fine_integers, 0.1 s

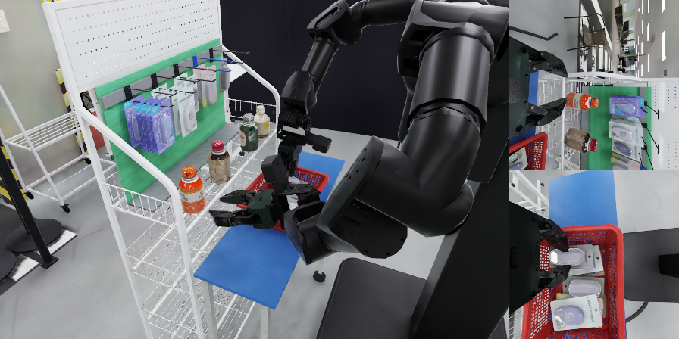R 363 -73 -57, 4 -7 -100, 6 100 -7, 37. L 416 315 86, 96 0 -29, 0 -100 0, 54. Camera 50 872 618, 36 -76 -54, -91 -42 0
36328,-7332,-5734,967,30956,-1128,3716,41627,31520,8643,-25266,-38,-18666,5379

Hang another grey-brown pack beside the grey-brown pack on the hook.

36290,-7137,-2197,878,30294,-1018,2294,41636,31520,8656,-25252,-39,-18672,5474
